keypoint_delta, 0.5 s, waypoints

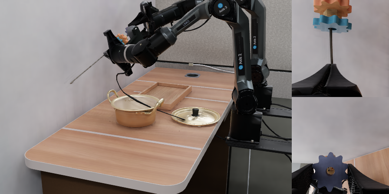R -48 215 1424, -83 32 -47, 14 92 37, 52. L -129 268 1292, -57 15 80, 42 90 13, 3. Camera 484, 0 31 95, 100 0 0

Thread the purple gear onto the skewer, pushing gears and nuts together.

R498502493505533513492458483 L500500500498496500502504501
